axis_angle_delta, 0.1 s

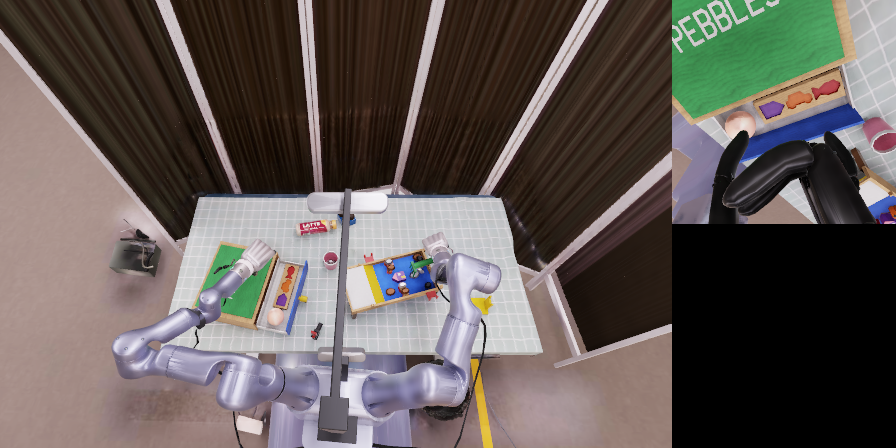R 458 -328 167, -29 4 -96, 94 22 -27, 20, tips -27 95 106, -49 112 132, -43 80 79, -55 82 65, -70 76 55. L 396 281 210, -9 -15 -98, 83 -55 0, 70, tips 32 81 127, 50 137 140, 44 69 83, 55 73 67, 70 70 57. Camera -106 -2 1348, 51 3 -86, 4 -100 -1

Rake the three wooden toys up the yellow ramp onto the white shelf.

right position: 0.6 3.0 1.3; rotation: 0.43 -0.73 0.53 0.5; gripper: 0.0; index: 0.0 -0.1 0.0
left position: 0.0 0.0 0.0; gripper: 7.3; thumb: 0.0 0.0 0.0; index: 0.0 0.0 0.0
